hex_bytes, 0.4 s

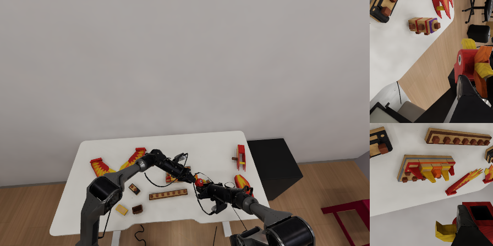R 67 865 296, -60 68 42, -78 -39 -49, 27. L 24 838 326, 77 58 -26, 55 -81 -19, 22. Camera 1073, -1 77 63, 100 1 0

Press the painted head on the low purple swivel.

800800800800800800FFF7FA7FD801800800800C78
